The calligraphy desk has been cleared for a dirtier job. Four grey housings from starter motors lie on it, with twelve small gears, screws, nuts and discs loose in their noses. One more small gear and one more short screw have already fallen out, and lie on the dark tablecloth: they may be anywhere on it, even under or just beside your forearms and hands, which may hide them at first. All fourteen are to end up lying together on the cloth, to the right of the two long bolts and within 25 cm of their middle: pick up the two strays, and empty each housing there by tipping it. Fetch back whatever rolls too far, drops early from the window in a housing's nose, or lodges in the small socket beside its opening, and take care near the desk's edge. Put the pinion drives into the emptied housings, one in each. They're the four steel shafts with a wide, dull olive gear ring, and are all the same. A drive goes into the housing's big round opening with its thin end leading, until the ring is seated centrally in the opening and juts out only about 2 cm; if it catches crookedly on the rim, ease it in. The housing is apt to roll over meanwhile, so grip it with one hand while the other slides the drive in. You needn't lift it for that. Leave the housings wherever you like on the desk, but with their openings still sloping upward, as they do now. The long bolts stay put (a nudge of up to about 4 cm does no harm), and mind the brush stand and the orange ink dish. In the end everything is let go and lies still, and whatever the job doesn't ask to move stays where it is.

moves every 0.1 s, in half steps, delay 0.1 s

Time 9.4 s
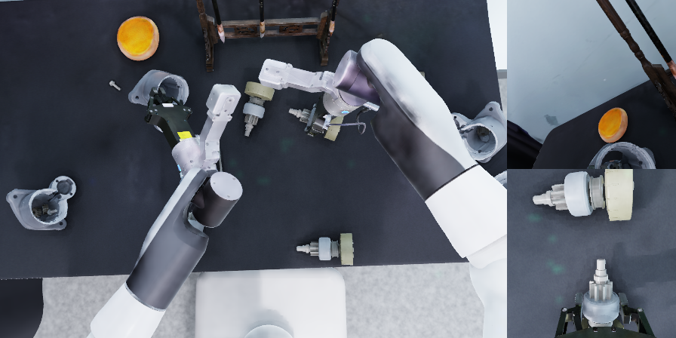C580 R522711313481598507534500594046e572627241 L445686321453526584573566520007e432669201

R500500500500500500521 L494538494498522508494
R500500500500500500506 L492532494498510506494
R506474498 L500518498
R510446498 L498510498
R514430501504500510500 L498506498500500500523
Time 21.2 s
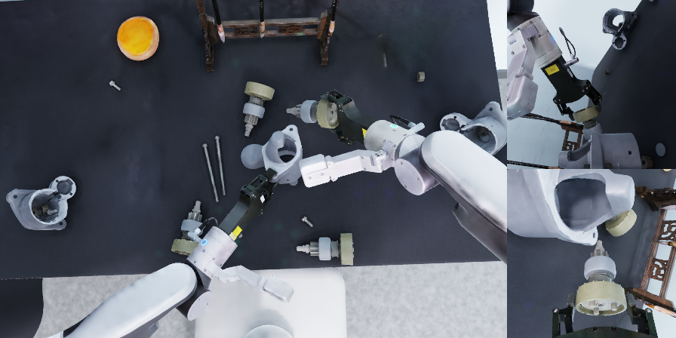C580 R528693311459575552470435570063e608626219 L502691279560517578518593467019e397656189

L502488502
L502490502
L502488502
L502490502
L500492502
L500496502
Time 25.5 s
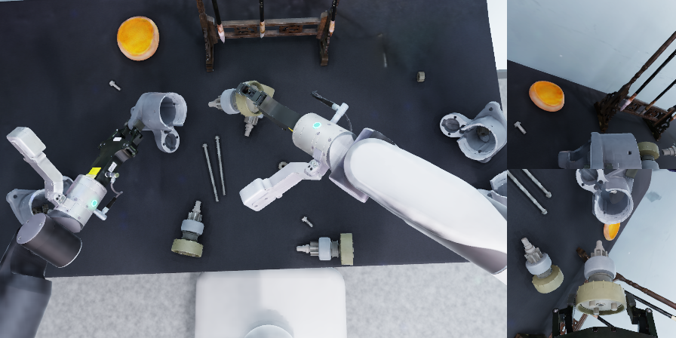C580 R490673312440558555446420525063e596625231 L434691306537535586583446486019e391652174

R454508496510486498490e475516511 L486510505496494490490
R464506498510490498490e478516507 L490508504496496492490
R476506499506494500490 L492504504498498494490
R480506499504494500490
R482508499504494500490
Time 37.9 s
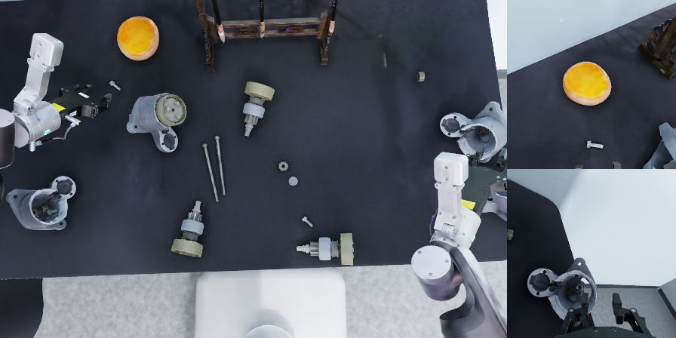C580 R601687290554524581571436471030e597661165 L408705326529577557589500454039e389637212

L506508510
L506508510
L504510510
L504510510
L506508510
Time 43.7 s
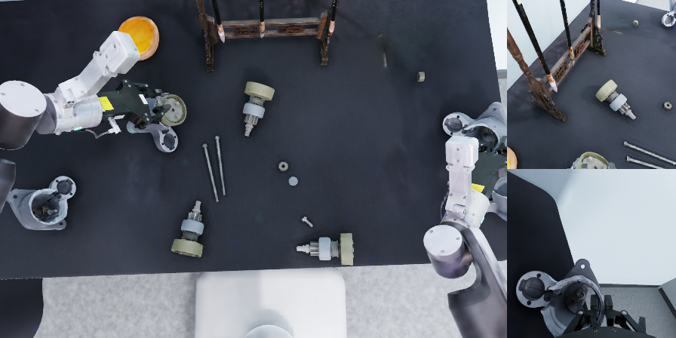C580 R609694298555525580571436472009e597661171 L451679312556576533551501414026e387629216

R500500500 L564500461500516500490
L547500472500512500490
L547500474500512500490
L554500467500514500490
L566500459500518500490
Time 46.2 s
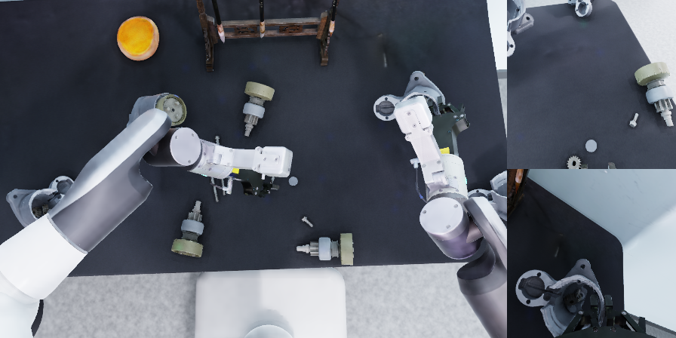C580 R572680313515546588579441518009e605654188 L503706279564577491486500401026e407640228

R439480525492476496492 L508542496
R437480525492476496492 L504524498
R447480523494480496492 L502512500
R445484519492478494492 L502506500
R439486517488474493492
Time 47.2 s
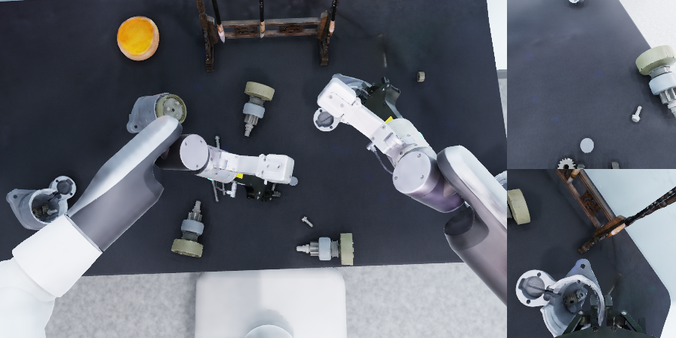C580 R541679319483565574557445561009e604641212 L504715278563577489483500401034e411643228

R460494510485478483492
R463486514485476479492 L500474500
R471480517487478477492 L500450500
R483486517487480473492 L498436504
R491488518487482473492 L496438504
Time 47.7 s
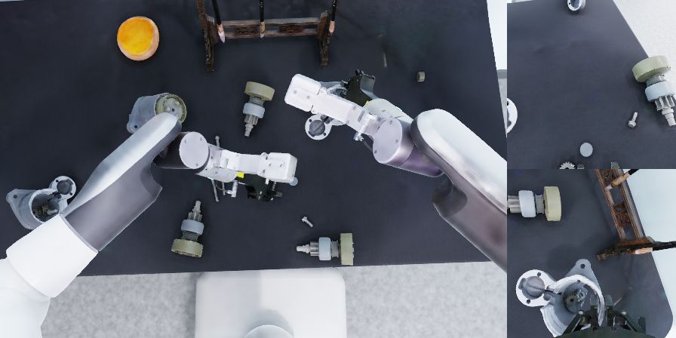C580 R532681319483579559533448579009e600629225 L504708277563577489483500401035e409642229

R503492520487488471492 L498462504
R515496523488490467492 L498488502e492484506
R525502525488494465492 Le494488506
R531506525488498465492 L494500502
R533510522493502470492
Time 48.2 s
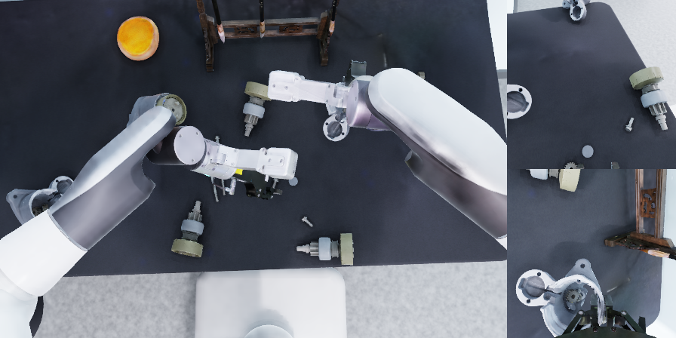C580 R536683322503589545510455589009e591615237 L504702278563577489483500401035e407638230

R531510521497504478492
R529512517497506482492
R523510513497506484492
R512502507498502492492
R510500508500502494492
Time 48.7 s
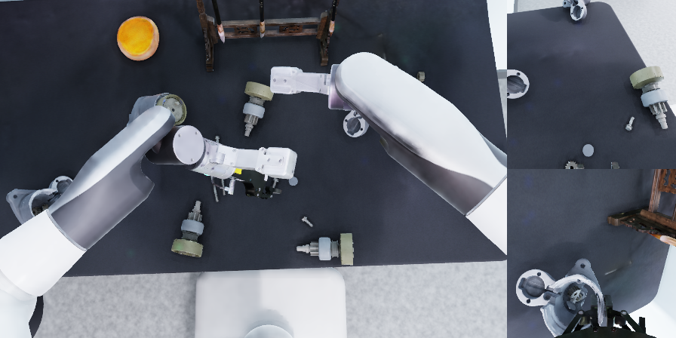C580 R543687326520589541504458591009e582611242 L504702278563577489483500401035e407638230

R514502509500504492492
R512504507500504492492
R510504508500502494492
R514504507498504494492
R514504505498504492492
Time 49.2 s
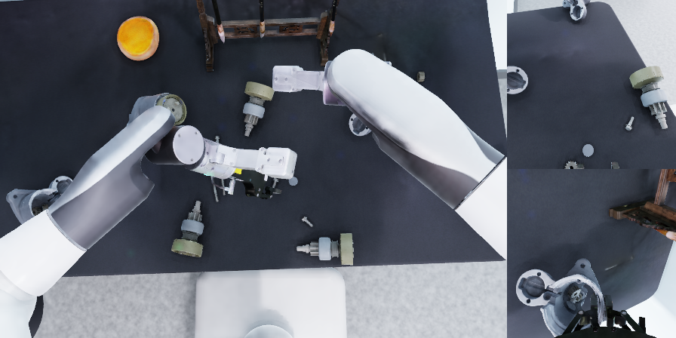C580 R546689327526589539504459591009e579611244 L504702278563577489483500401035e407638230

R506498506 Le498490506
R502496504 Le498490506
R502496504
R502496504
R502496502
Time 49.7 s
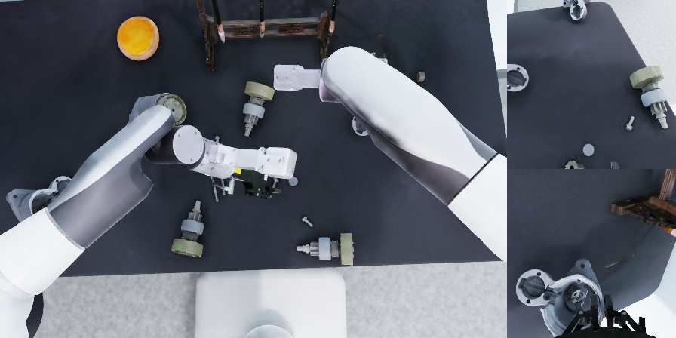C580 R547690327529588537503460592009e576611244 L504702278563577490483500401035e407637231

R502496502
R502496502
hold
hold
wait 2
R500518498496496500492 L496488496502492494535
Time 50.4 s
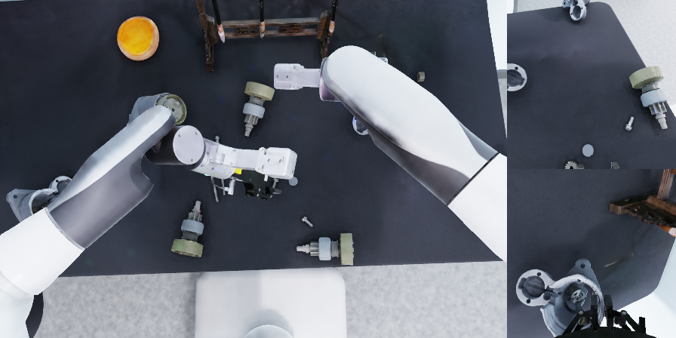C580 R547689328529588538503460591009e576611244 L504702278563577489483500401035e406637230

R498538496492494500492 L494476494503486488535
R498538496492496500492 L485466487505480484523
R496528496 L483456483507474478506
R498514498 L477458479507472478500
R498508498 L473462475507472480500
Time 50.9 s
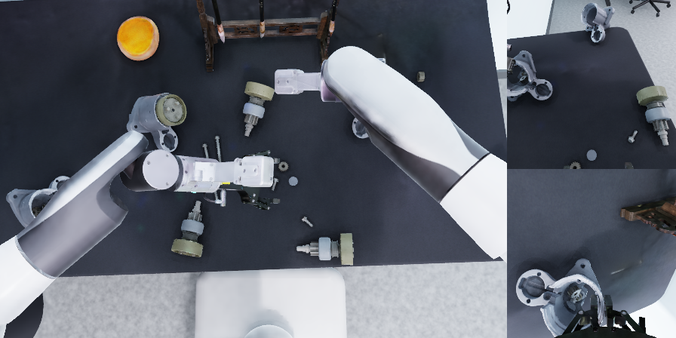C580 R547695327528589535501463593009e575613244 L502693276575566506502507400069e395638219

R498504498500500500522 L468466467505472480500
R498504498500500500522 L460474462505472482500
R496504498500500500517 L452488452501472488500
R496504498 L447498446500472492500
R498504498 L458504456500478494500
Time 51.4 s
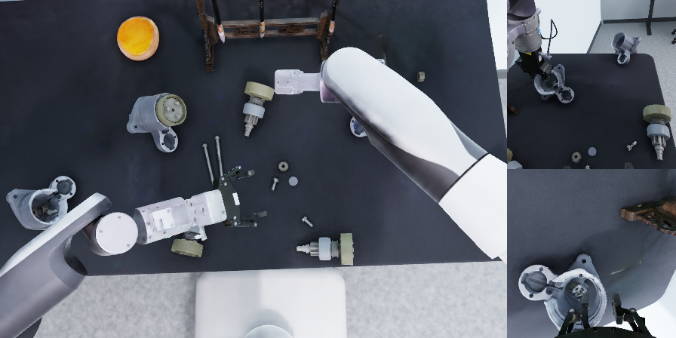C580 R547695328528589535501463593029e575614244 L493685269579552531530510405069e381633199

L458506454498480494500
L450504450498476494500
L454508452498480496500
R490486492 L454508450498480496500
R479472487 L449506448498474494500
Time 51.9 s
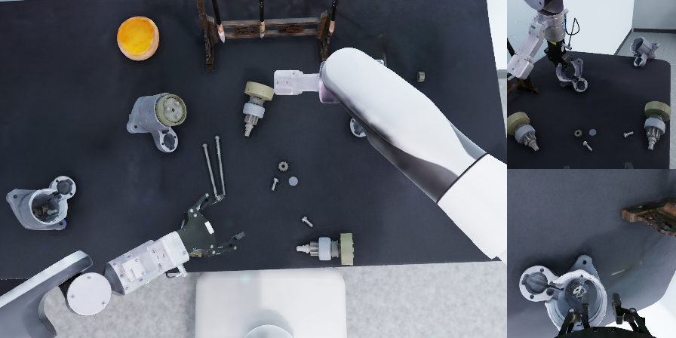C580 R546695327528589535501463593029e574613244 L481684259574547548550509414069e373621187

R480470491 L456510450498478494500
R479462489498502508512e506464502 L455512448496478494500
R475452483495506514512e512458499 L449510446498474494500
R488450495498506510508 L460510454498480496500
R496466494493510520500 L466520460494478498500
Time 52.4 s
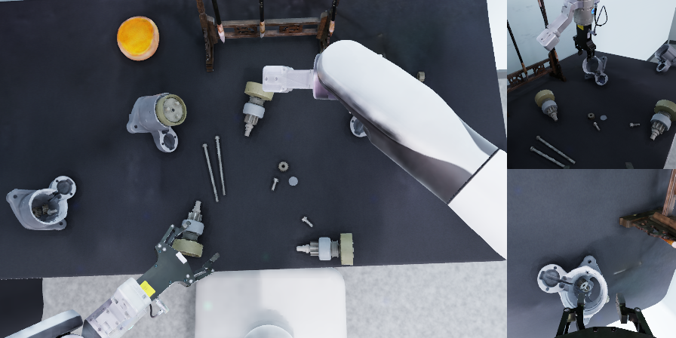C580 R540686323523592532505466594040e576607245 L468685248564542564569505428069e370608182

R502474494489514531500 L464524462494468498500
R512474499490516533500 L472534461492466498500
R512480497488516533500 L482538467492466496500
R514484497488518533500 L487540477492464498500
R516484497490520533500e531496486 L489544481490464498500
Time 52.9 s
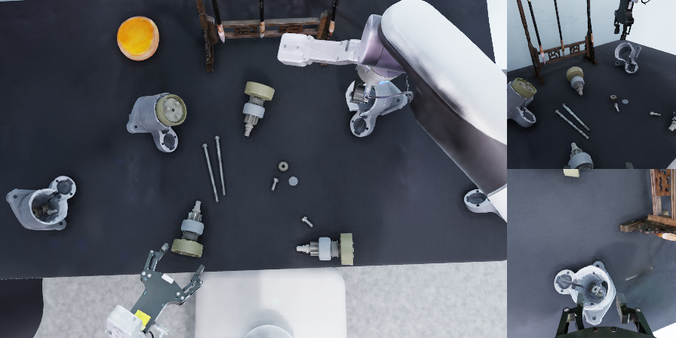C580 R540680322500598521524480595041e583606242 L459692241542545579588503452069e371613179

R520486495490520533500e535496484 L493544482492466498500
R528486497491520530500 L493546482492466500500
R528488495491520530500 L497538484492472500500
R532494490491520530500 L499530488494478498500
R535496488493522530500 L500516494498488498500e515526475
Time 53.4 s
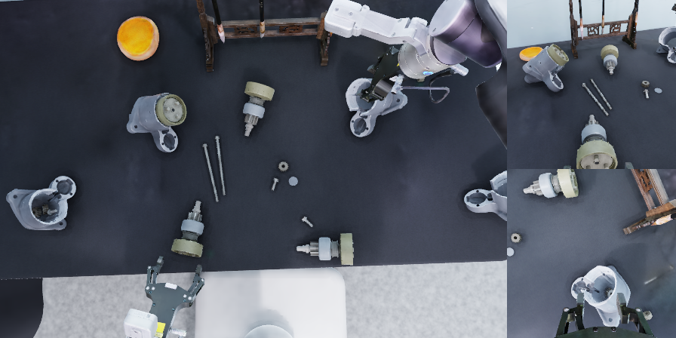C580 R544677320474595514544499590041e592608238 L456702237517550585598501480069e376630174

R541498486493524530500 L504506496e507510480
R543500484493526530500 L502502496
R545502484493526528500
R547502482493526528500e546514456
R547502482493526528500e544514456
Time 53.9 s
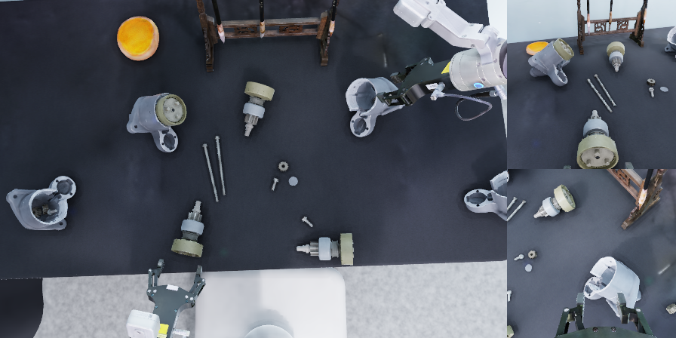C580 R553675317451585517560519578041e603614228 L456703237514551585599500484069e378633171

R551506483495526526500
R543508484495526528500
R539516484495526526500
R537522484495528526500
R531528484497528524500
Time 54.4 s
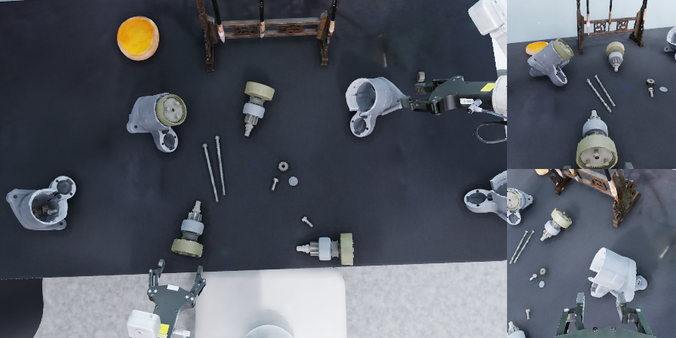C580 R563676313436571528569539561041e612619217 L456703237514551585599500483069e378633171

R529534487497530522500
R521540487497530522500
R517546489497530520500 Le501500488
R510534490497518512500 Le501500488
R508528490498512508500
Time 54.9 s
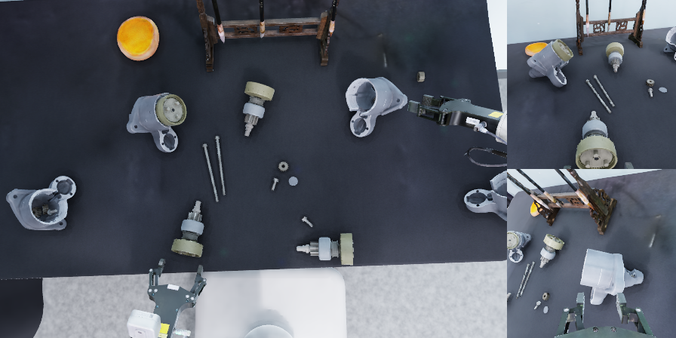C580 R568684312432558545574554541041e617626205 L456703237514551585599500483069e378633170

R506520498500516510500
R508526494498516510500
R506522494500512508500
R504514496500508504500
R504512496498506504500
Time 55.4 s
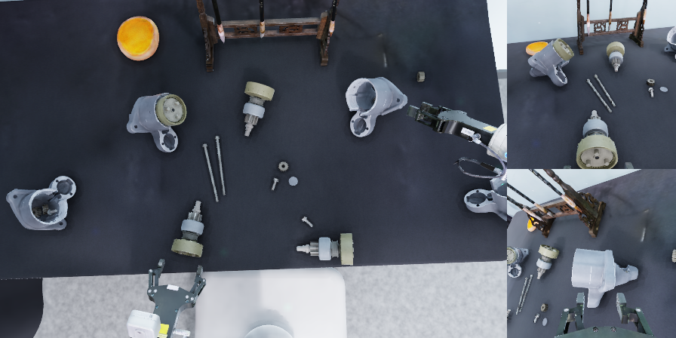C580 R569690311434552554573560532041e618629201 L456703237514551585599500483069e378633169

R504510498500508506500
R506514498500510506500
R504514496500510506500
R502508498
R500504498
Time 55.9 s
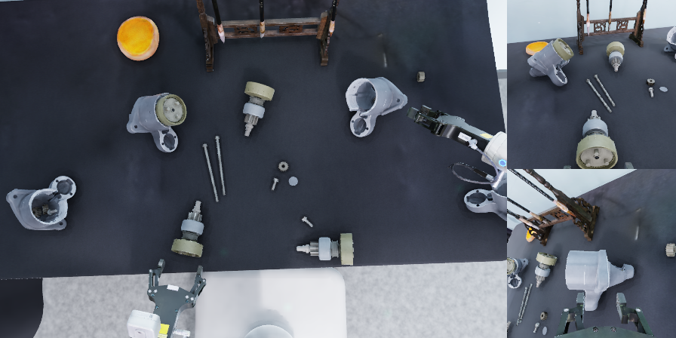C580 R570692311436549559572564526041e618630199 L456703237514551585599500483069e378633169

hold
hold
R489512523500504500500 L503516520
R478526547500508498500 L508532540
R466526544 L506528546
R467520532 L506520540
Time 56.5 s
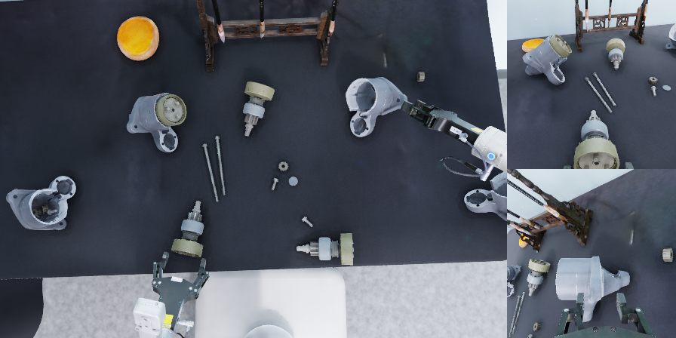C580 R568696316438550561574563523041e615633202 L457708241515551585599500483069e380636170

R483510515 L503510522
R492502504 L500502508
R500500502500500500460 L498500502500500500460
R500500500500500500460 L498500502500500500460
R500500500500500500472 L498500502500500500460
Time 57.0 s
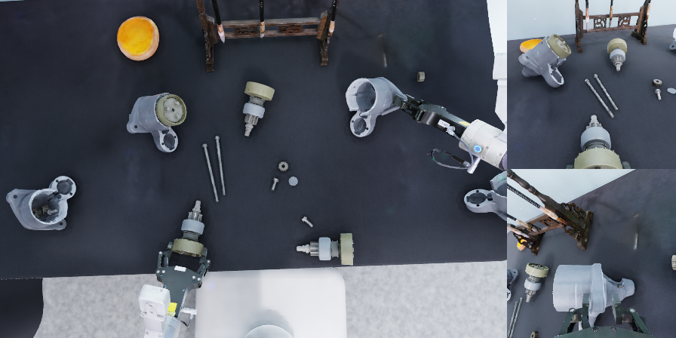C580 R565698319438549561574564523023e612636205 L458709245514551585599500483062e381639171

R500502500500500500483 L498500500500500500460
R500502500500500500483 L498500500500500500460
R500502500500500500483
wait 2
L494498504492508502490
L490496508486514505490
R498474498 L485492515480518499490
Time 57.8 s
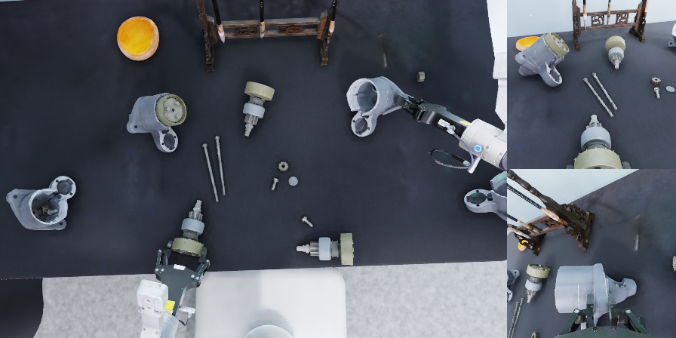C580 R565698320438549561573564523018e613635205 L457709245517554582598500480062e379636172

R496446498500498498490 L481488517474518493490
R471438489506488494490 L479486519475512489490
R447438491513482489490 L483486519481506485490
R445456487511482489490 L489488515487502487490
R445466485509482488490 L489488515485502485490
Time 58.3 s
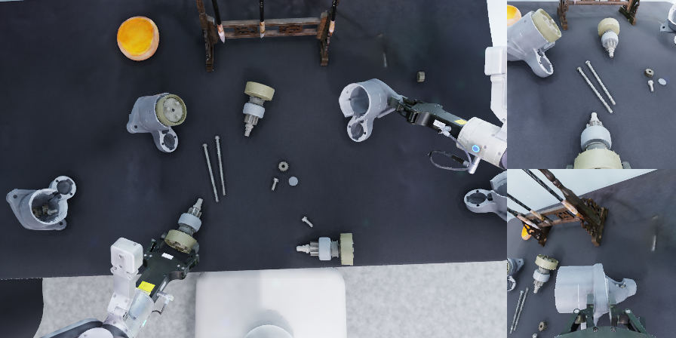C580 R558691316437553557576557531018e615632204 L454708248532568566594483471062e372619179

R439468481511480483490 L493486516483504479490
R443466485511482489490 L489486519489502487490
R443468485510482490490 L491486518487502487490
R439470483511480485490 L497486516481502481490
R441468485511482489490 L491486518485500487490
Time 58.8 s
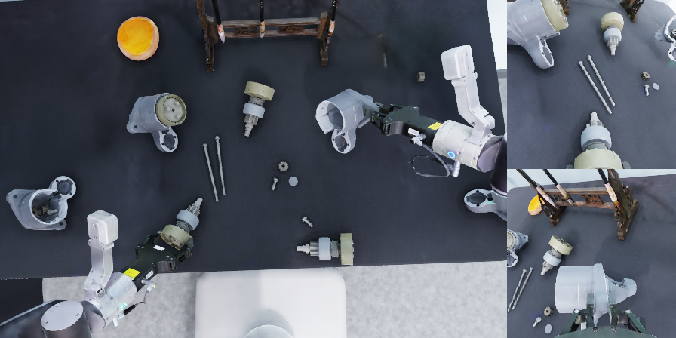C580 R545687311437559551578543547018e615630205 L452706250545572553589463474062e370610182

R439468483510480490490 L491486520485500487490
R435470479511478485490 L495486520481500483490
R439468485511482489490e489506515 L495488520485500489490
R439472485511480487490e487508517 L495488522481498487490
R433474481515476483490 L497486522473498481490
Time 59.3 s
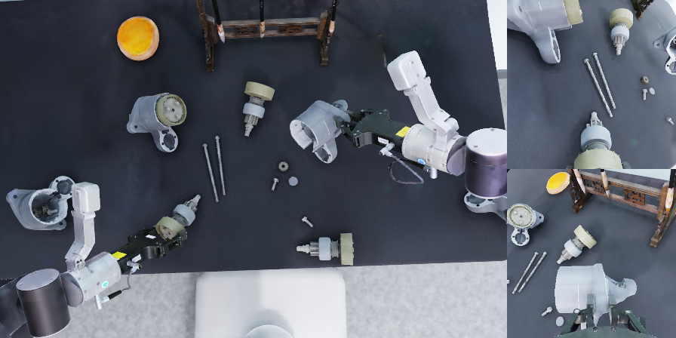C580 R532684305438565544573528562018e614630209 L450704253554574540584448483062e370607183

R437476483519474481490 L495472526471498481490
R451484488523476481490 L495462528473496481490
R466492494525480481490 L499446524487498487490
R468496494525480483490 L505438516
R472496491525480481490 L504460506
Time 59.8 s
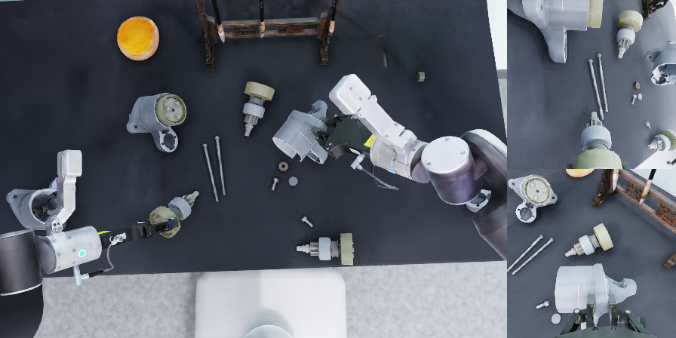C580 R521684302443569544562501579018e611630213 L449696257563573525576435498062e370609184

R473496489525482481490 L504486502
R471494487527484483490 L504496500
R473496485529484483490 L506496500
R473496481529484483490 L506496500
R477496479529486483490 L506496500
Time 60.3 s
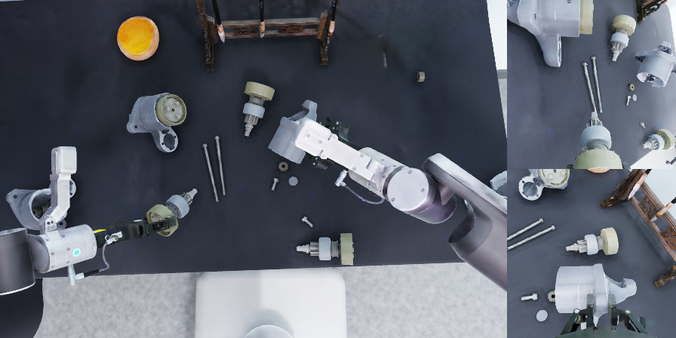C580 R516686299449568553547470583018e611630214 L449693258563573525576435498062e370606184

R477496477531486484490 L504496500
R479498473531488484490 L502498502
R483502471531490486490 L502498502
R483502471531488486490
R487502471531490486490
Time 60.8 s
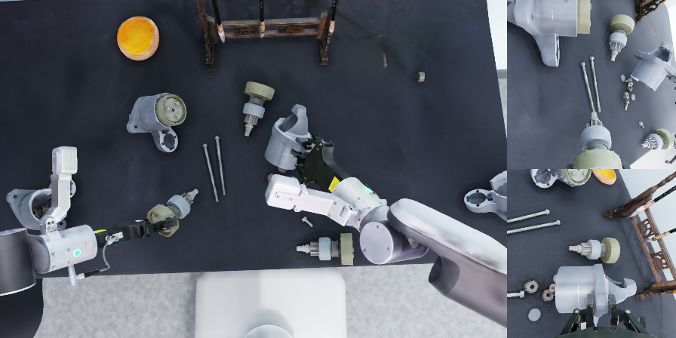C580 R512688293453558566531440574018e611631212 L449693258564573525576435497062e370606184

R487500471533490488490
R488502469533490488490
R489502471532492490490
R493500482518496495490
R493498484514496497490
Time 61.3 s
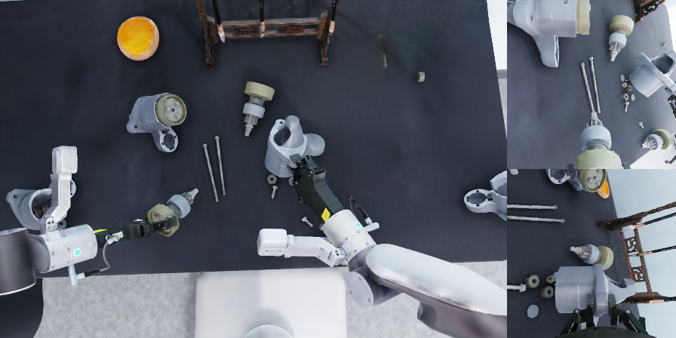C580 R510689286454543577517419556018e611634210 L449693258564573525576435497062e370606184

R493490488520496495490
R491496486520496495490
R491496488516496497490
R494496490516496497490
R496494490518496497490
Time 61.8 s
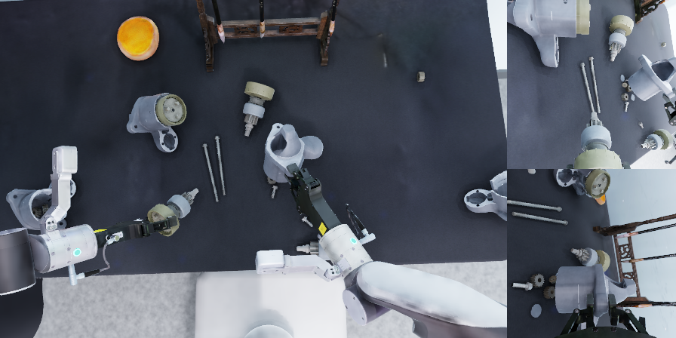C580 R508690282452534581511411544018e610636209 L449693258564573525576435497062e370606184

R496494492514496497490
R498494498508498498490
R498490502e500508492
R496488504e500506492
R498490504
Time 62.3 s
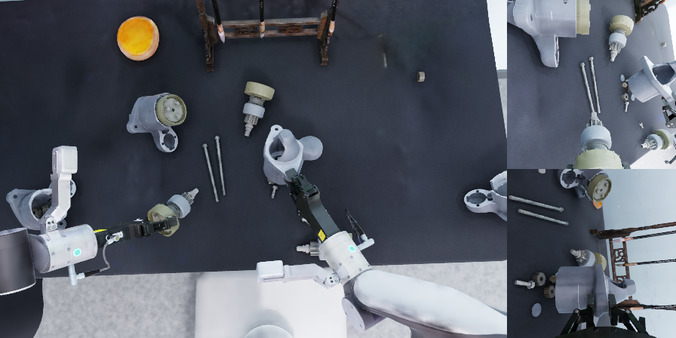C580 R508691280451529582508408537018e610638208 L449693258564573525576435497062e370606184

R498488506
R498488506
R498488504
R498492502
R500496502
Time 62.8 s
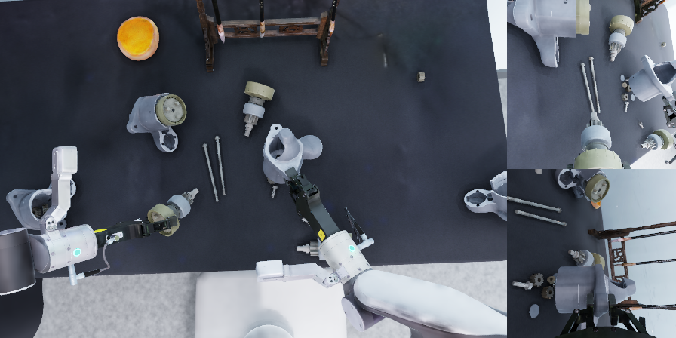C580 R508690281451528583508407537018e610638207 L449693258564573525576435497062e370606184

hold
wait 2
R502492506490500504490 L508498506508506502490
R505486512482502507490 L519494513514514503490
R507474520474502507490 L533488520520522501490
R507470524466502510490 L539486526526526501490
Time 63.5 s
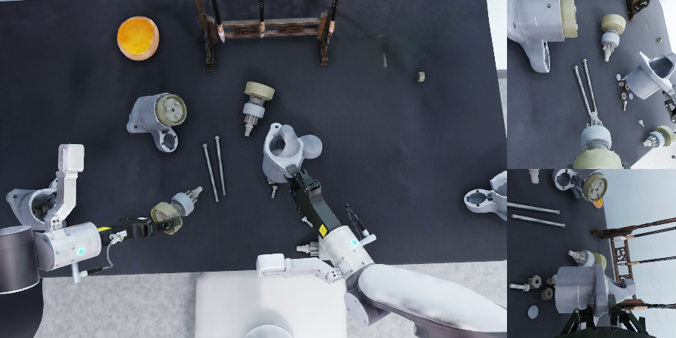C580 R508688282451535580512412546018e611636207 L452692259564572525576437486062e370609184

R511458527469504514490 L540486530526526501490
R511456525471504515490 L540486530526526503490
R515452521473508517490 L542484532528526503490
R517448519475512521490 L544484530526528503490
R519448515479514523490 L546486530524528505490
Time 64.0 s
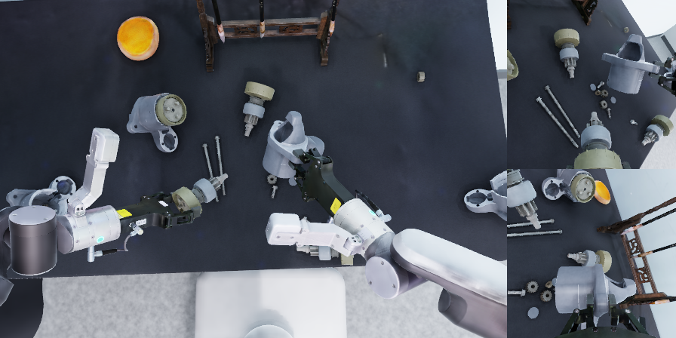C580 R511679287448550569526432569018e615629207 L462689266569568525570447453062e373621189

R521450511479514523490 L546484534526526507490
R525456511479516523490 L550482536526526507490
R531462515479516525490 L550484536524526509490
R539472518477516525490 L552482536525526511490
R547480524477516523490 L554480537525526513490
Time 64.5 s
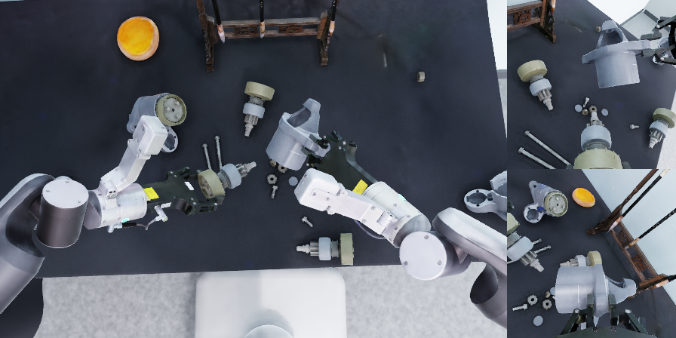C580 R517667291446552566549456575018e619625203 L473686274569569523558467426062e379631198

R555490529479516523490 L554480537525526513490
R559498529477516525490 L554480537525526511490
R566504531475516525490 L554480537525526513490
R566502531477516523490 L554480537525528513490
R564500531479518523490 L554480537525528513490
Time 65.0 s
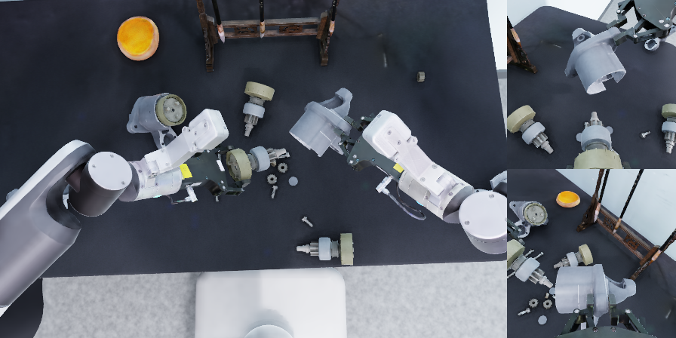C580 R531666298444554563567485573018e622621198 L487682283565572522540491409062e388634213

R562500531477518525490 L550482540527526515490
R562502531477516525490 L548482536527524515490
R564502531477516525490 L546482534527522517490
R559510529477516525490 L544484532529522519490
R555514527477516525490e496516500 L542484530529522519490
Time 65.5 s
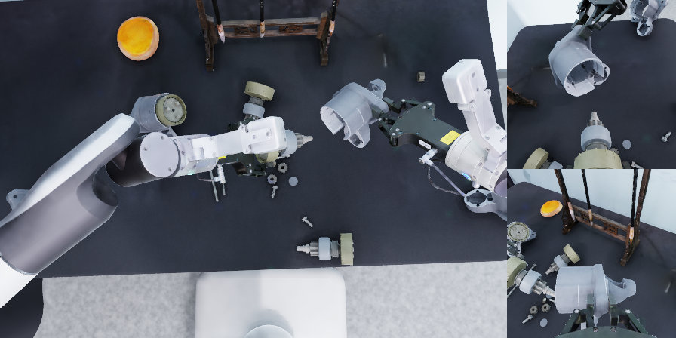C580 R547666306441554561577515561018e623620196 L499678291559576525517518403062e397630227

R545526522477516527490e494522502 L537486526529520519490
R535536518477516529490 L535488528529518519490
R529554515475516527490 L533488526529518521490
R525560513477516527490 L533488526529516521490
R514560507479512525490 L529488523527514519490
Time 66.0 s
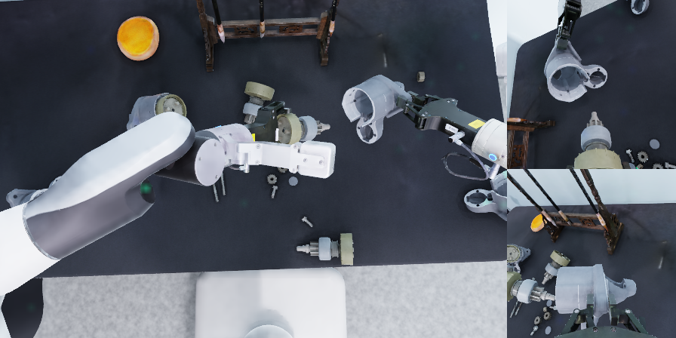C580 R558675312439553559579544542018e621624198 L508676298550579535495543410062e405624237

R508556504483510521490 L521490519523512515490
R504546502487508517490 L515492517519510511490
R500528500491506512490 L511494515512506507490
R498522500493504512490 L511494515512506509490
R500522500493504512490 L513494517517506511490
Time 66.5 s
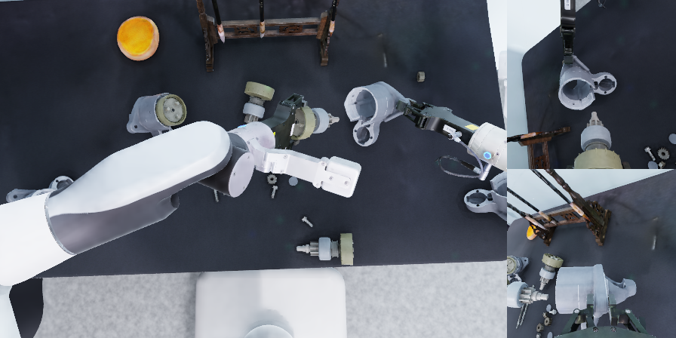C580 R562687313437552558576558529018e618629200 L513674301545579542481555419062e411619241

R500520500492504510490 L513494515516506509490
R496514498494502508490 L511494513512506507490
R496512498496502508490 L509494514510504508490
R496506498496500506490 L509492514512504507490
R494500498 L509494514514506507490
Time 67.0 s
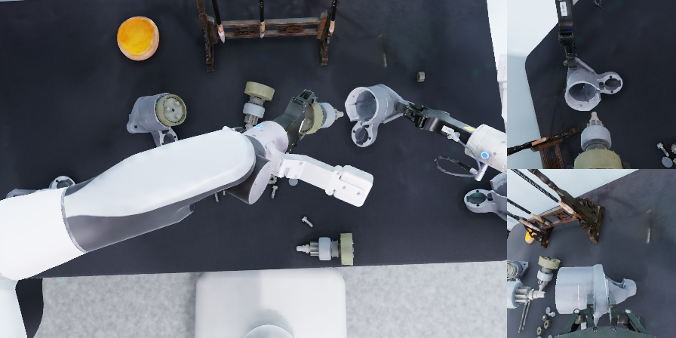C580 R563692314437552558574563524018e617632201 L516673303541577548472561426062e415617244

R492496498 L511494515514506507490
R494496498 L507494514508504506490
R494496498 L502494510
R494496498 L498496508
R496496500 L498498508
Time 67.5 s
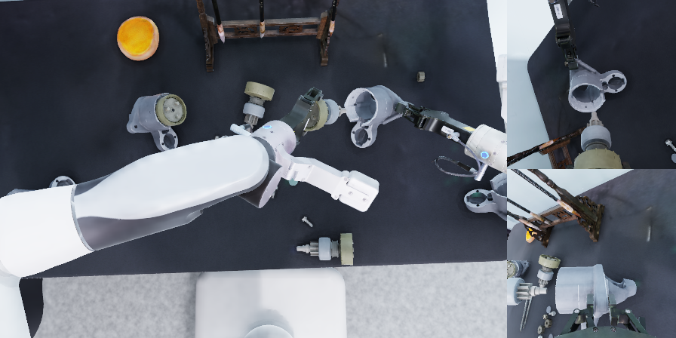C580 R563692314436551557573564524018e616632201 L517673304540576551467564430062e417615245

L498498508
L498498508
L500498506
L500498502
hold
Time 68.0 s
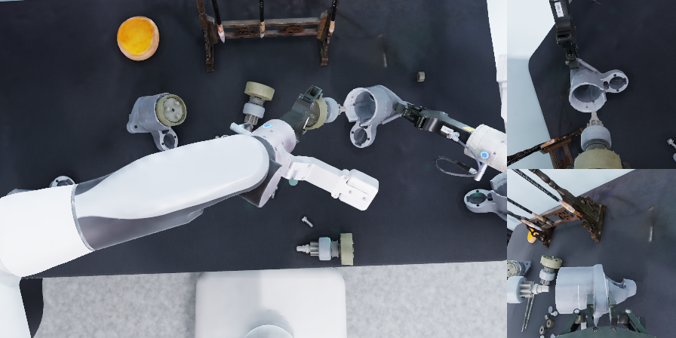C580 R562691314436551557572565524018e616632201 L517673305540576552467564431062e418615246

hold
R498520498502504500490 L508510502
R498540498504506500490 L516520501
R498542494 L530538503
R498530494 L540546506500500498490
R500512498 L549550510
R500506498 L553552511
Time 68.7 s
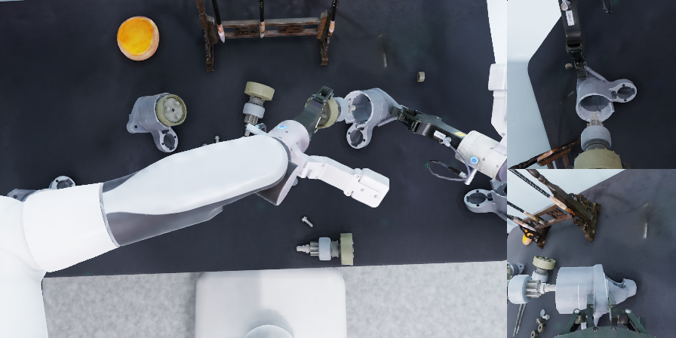C580 R562697314437549560573564523018e615634201 L524680307540575553468565432062e424619246

R502504498 L538538508
R502504498 L536534506
R500504498 L537534512
R500504498 L534532508
R500504498 L518518501
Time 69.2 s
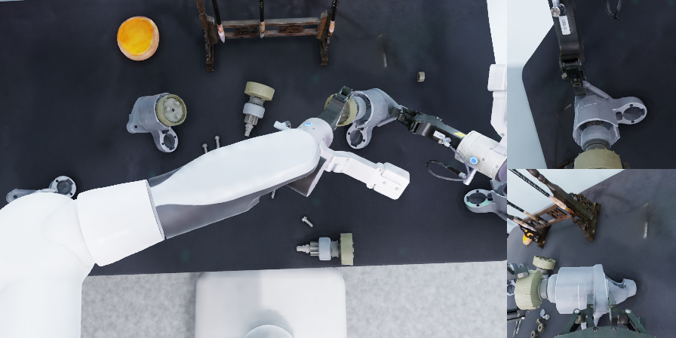C580 R562697314437549560573565523018e615634201 L534689310540575552468565432062e435624247

R500504498 L514516501
L516518505
L518518503
L516514501
L510508500
